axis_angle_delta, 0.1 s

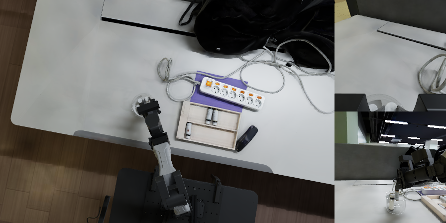R 457 248 103, 81 45 -38, 48 -87 0, 18. Camera 326 114 1508, 7 2 -100, 18 -98 -1

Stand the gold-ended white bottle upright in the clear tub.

position: 0.2 0.1 -2.1; rotation: -0.47 0.88 0.00 1.4; gripper: 1.2
